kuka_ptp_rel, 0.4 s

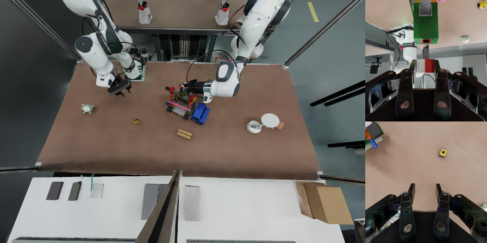R joints 37 -18 -17 -125 -5 111 -14, 452 -370 363, 3 2 -100, 60 -80 0, 40. L joints -36 7 4 -112 -69 109 -65, 404 21 372, -36 -79 -50, 91 -42 1, 28. Camera 877 25 1053, -31 0 -95, -2 100 0

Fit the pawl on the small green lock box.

L: PTP_REL {A1 -0.03, A2 -0.13, A3 -0.31, A4 -0.42, A5 0.61, A6 1.05, A7 -0.33}
L: GRIP(0.3)
